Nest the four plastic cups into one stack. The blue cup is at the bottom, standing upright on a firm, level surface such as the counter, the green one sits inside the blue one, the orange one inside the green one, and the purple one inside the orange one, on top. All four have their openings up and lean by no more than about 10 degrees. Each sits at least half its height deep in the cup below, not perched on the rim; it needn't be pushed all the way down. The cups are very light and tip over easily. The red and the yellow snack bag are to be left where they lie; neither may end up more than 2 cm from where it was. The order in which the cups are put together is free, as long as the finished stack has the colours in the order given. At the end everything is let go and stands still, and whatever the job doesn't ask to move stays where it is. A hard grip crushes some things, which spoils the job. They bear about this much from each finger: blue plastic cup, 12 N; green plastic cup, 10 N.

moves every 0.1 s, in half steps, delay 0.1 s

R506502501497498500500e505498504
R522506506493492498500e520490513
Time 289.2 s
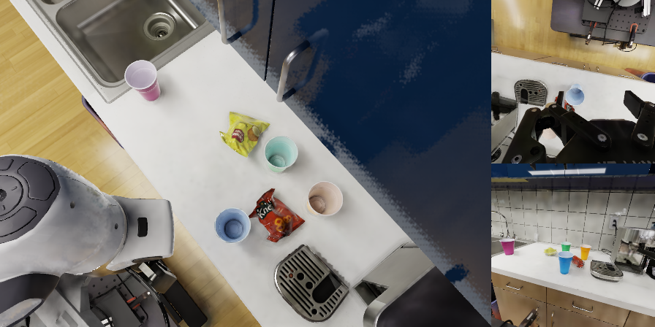C575 R459652251503599490423509563087e356589194

R550514513484482495500e540480530
R583522527473468490500e568470551
R612530546463454488500e597462575
R636542568453442488500e621460601
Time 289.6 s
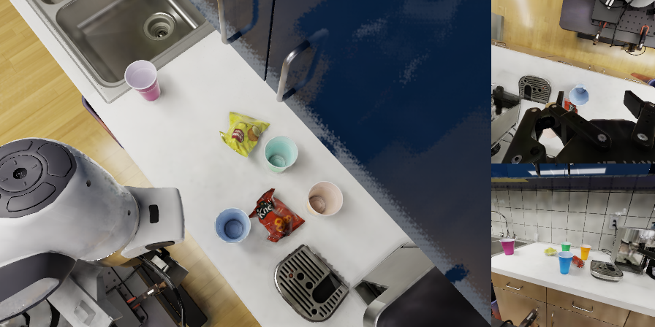C575 R465654252508598483418516555087e361587197

R654554592446432488500e641464624
R663572617443420490500e654476645
R664590645438412494500e661494661
R653612667438406497500e661516671
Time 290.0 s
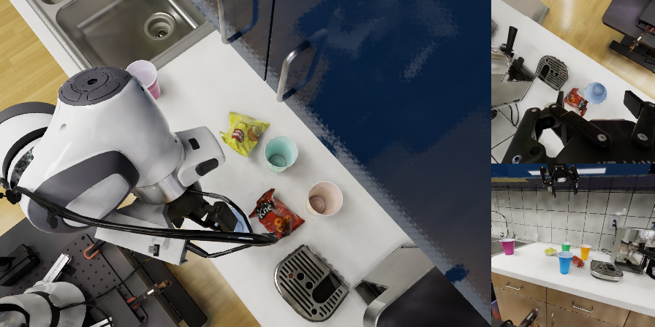C575 R485663264525590464407533518087e377582212

R638632687437400500500e656538678
R616654701439398506500e645560676
R581612647456428505500e602552629
R562618646459430506500e588564624
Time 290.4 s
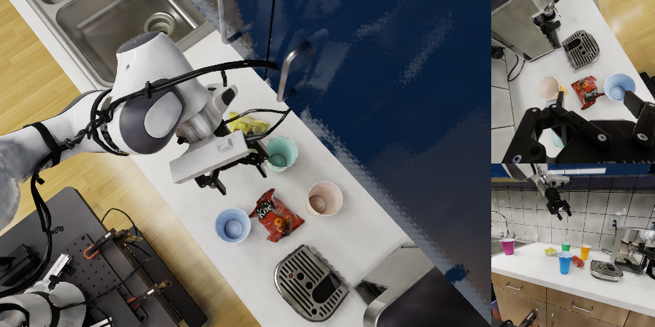C575 R502684289546577456413530462087e397586235

R550626650460426507500e578574617
R533644660459418508500e572584619
R513660658460422510500e565592616
R502654639463430510500e555592604
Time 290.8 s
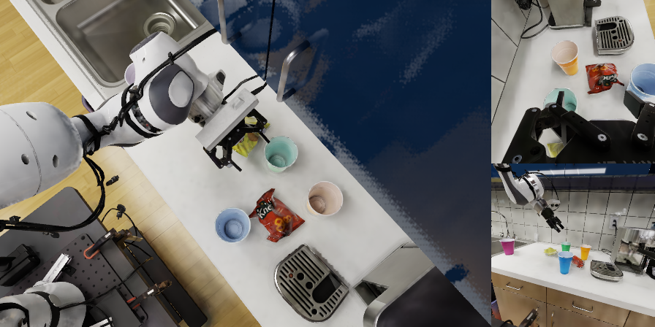C575 R506705310559571461434516427087e408595252

R499626611472444509500e543580583
R505582579480460507500e529558556
R513536550490476503500e517534530
R516504531496488501500
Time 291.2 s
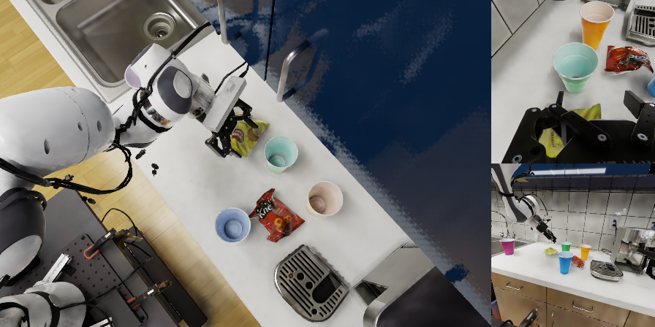C575 R503726324565569468455501411087e414606264

R516490521499492498500
R512488516
R510492513
R508494511
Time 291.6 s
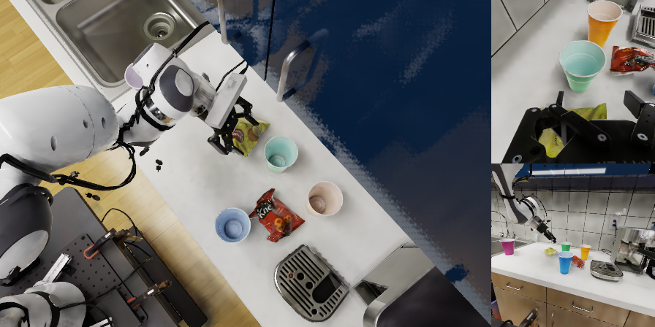C575 R504726326566568469458500409087e415607265

R507494510
R505498506
R502500503
hold
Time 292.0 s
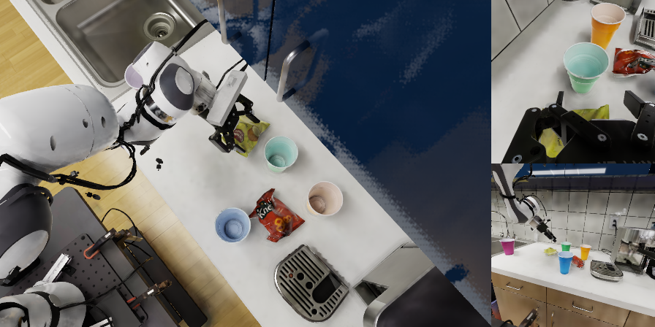C575 R505725327567568470459500409087e415607265

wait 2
R516516495
R532528493
R550544487
R565554483
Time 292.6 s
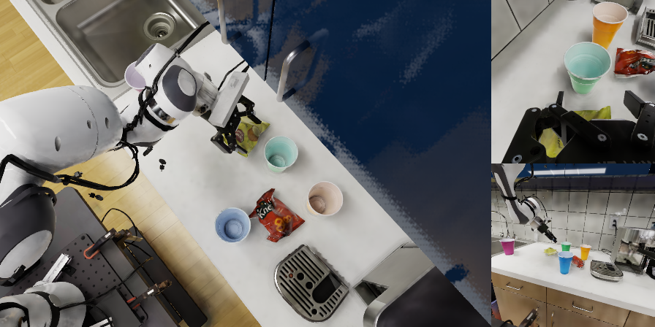C575 R507727327567568470460500408087e417609266

R570562480
R569564478
R560558480
R552550483
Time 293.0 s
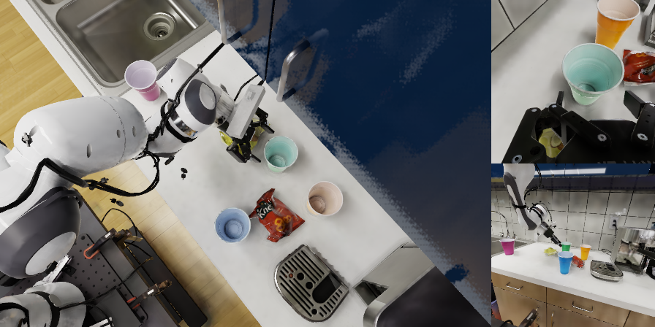C575 R516736323566568470460499408087e422614267

R542538489
R532530493
R525520496
R520516497
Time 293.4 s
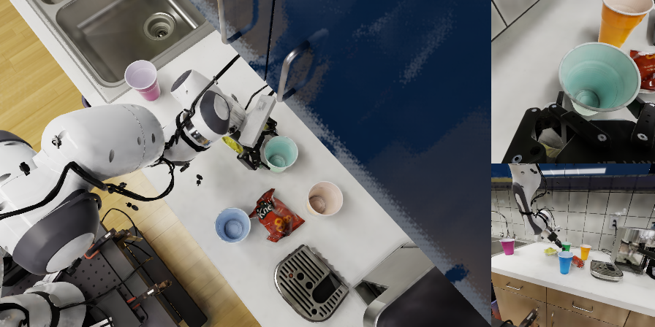C575 R522742320566569470460498408087e426619268

R518510497
R515508496
R510504497
R508502497
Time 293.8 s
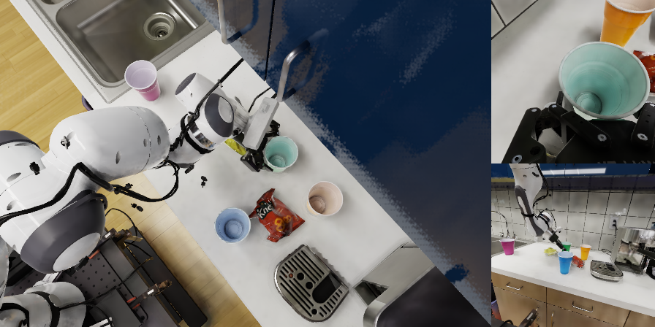C575 R524744320566568470460498408087e427621269

R505500496
R502500496
R504500495502502499493
R504498495502502499493
R507498492502502499494
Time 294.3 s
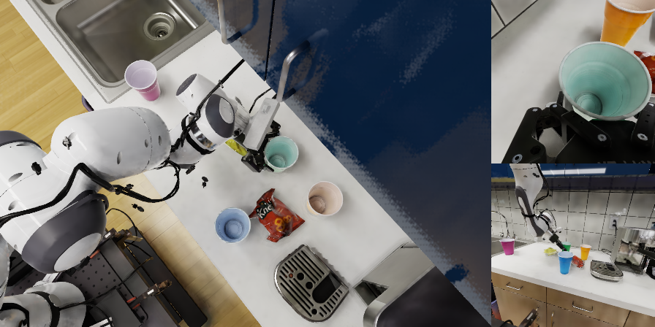C575 R524744319566568470460498408083e427621269

R510498493
R511494492
R512492493
R515486494
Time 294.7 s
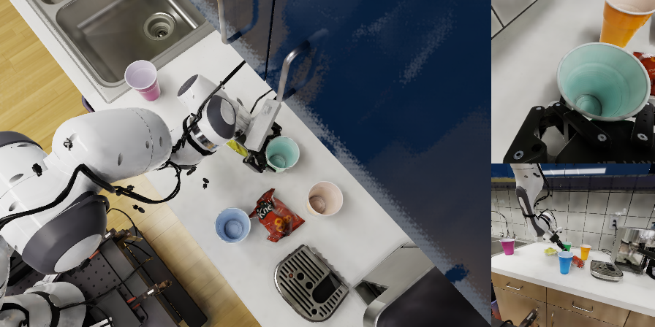C575 R525744319566568470460499409080e428621269

R515482494
R517474492
R516466491
R510442493
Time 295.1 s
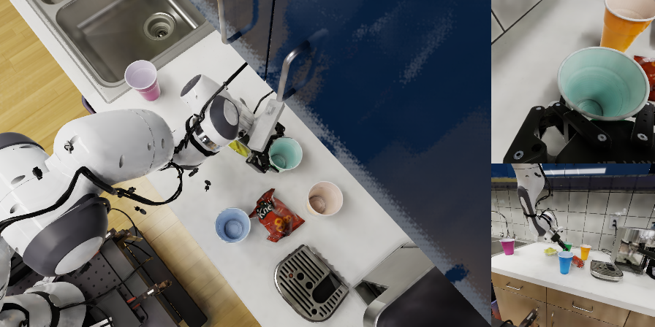C575 R528743318567568470460499409080e428621268

R502420493
R494394489503504500500
R484378482501506502500
R472376469500512503500
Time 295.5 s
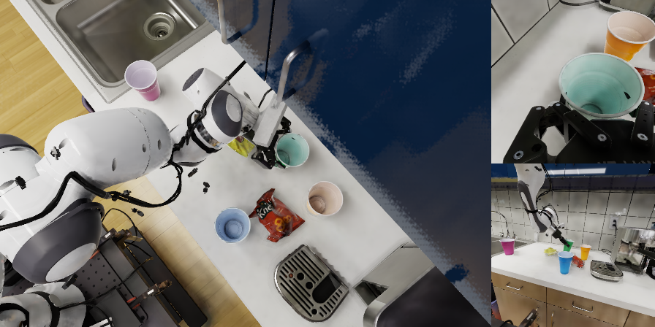C575 R531733320568567471461501408080e427617266

R459382456498516504500
R448398444498522504500
R440412437498524507500
R433430428498530507500
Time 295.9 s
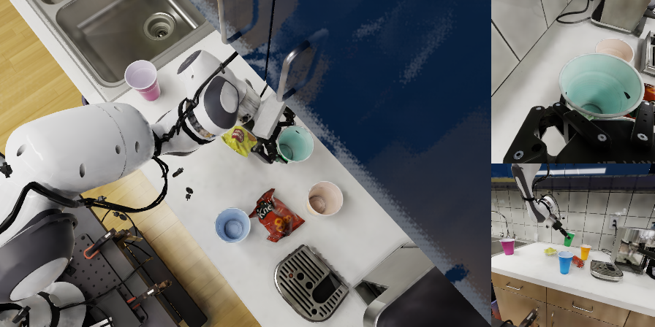C575 R530717317567567468456502410080e422609261

R428440421498534507500
R423456411498538504500
R416466405498542504500
R413478401500546503500
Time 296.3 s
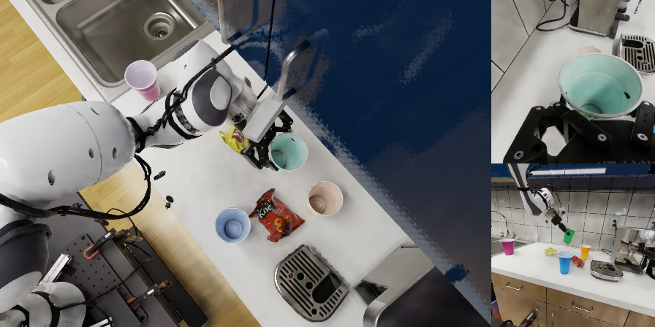C575 R524709308560568458443500418080e418603257

R407486400500550500500
R423490421502540499500
R421490422502542499500
R417490417500544497500
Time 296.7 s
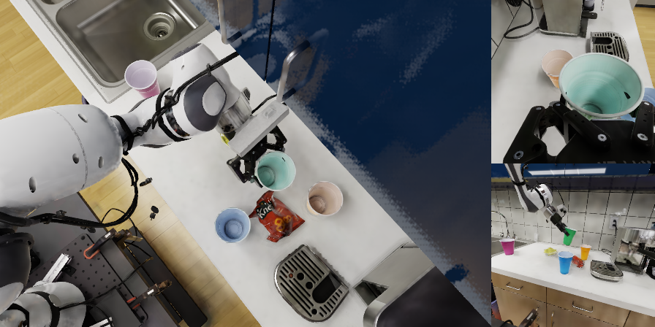C575 R516708297551569448429499430080e416600254

R426488428500538497500
R423488425500540497500
R417488417500544497500
R427488427500538497500
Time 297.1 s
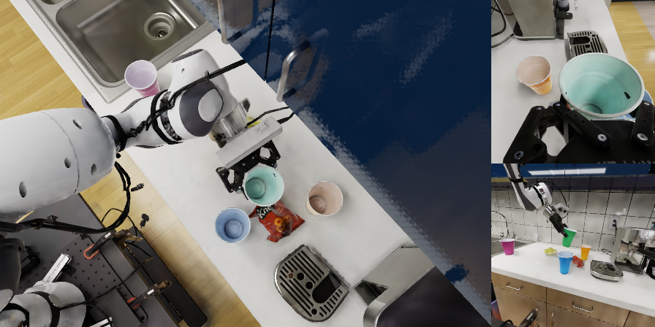C575 R509709288541569440418499443080e414598253

R430488427500538497500
R434488429500536497500
R435488431500534500500
R443486440500530500500
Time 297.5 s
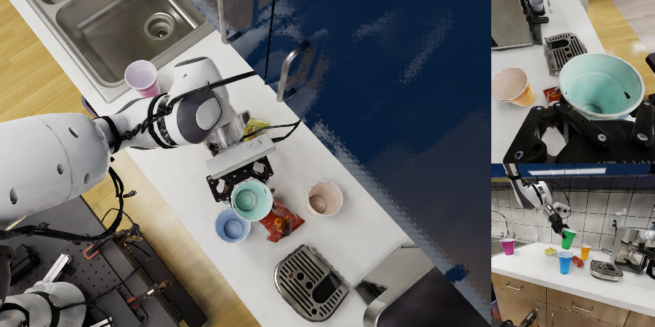C575 R503709280532568434410499456080e413597251

R446486448499526498500
R451486454500524497500
R453488458500522497500
R456488461500522497500
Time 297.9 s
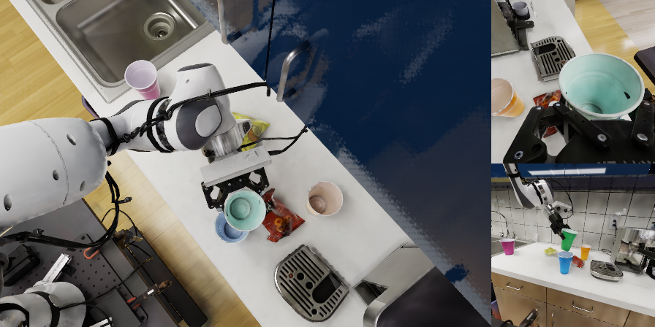C575 R499709275526568432407499463080e412596250

R457486462499520498500
R458486464499520498500
R458486464499520498500
R460488467502518499500
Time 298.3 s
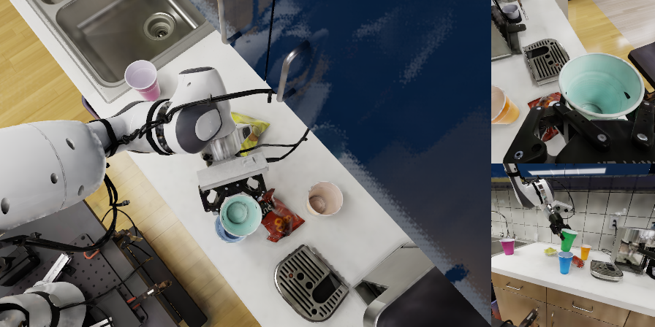C575 R497709272522568430405499469080e412595249

R464488472502514499500
R466486475499512498500
R469486478499512498500
R470488480499512498500
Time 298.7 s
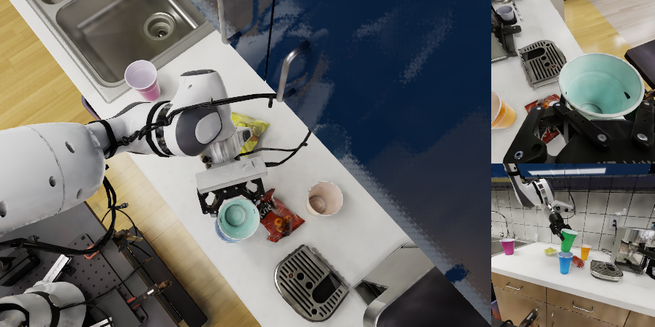C575 R496709271521568430404499471080e412595248

R470488480499510498500
R475488484500508497500
R483490490
R489492496
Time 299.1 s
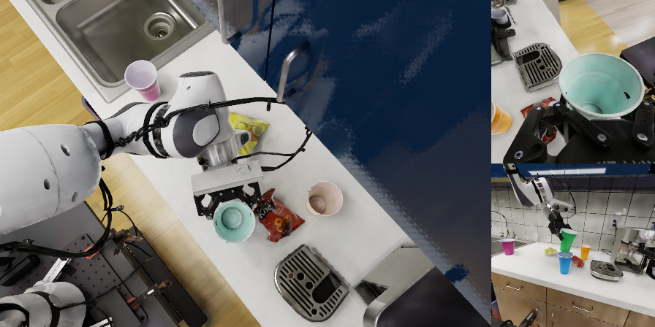C575 R493708269518568429403500475080e411594247

R494496499
hold
R502502503
R502504503
